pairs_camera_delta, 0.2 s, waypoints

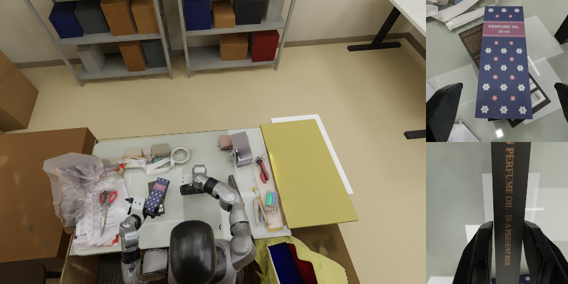R -66 215 1103, -5 55 83, -9 -83 54, 23. L -283 277 1034, 25 -28 93, 95 25 -18, 81. Camera 1124, -2 -54 -84

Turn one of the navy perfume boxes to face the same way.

R: position x=+0 y=+3 z=+4 rotation rx=+0.0 ry=-0.2 rz=-0.2 grip=-12 | L: position x=+0 y=+0 z=+0
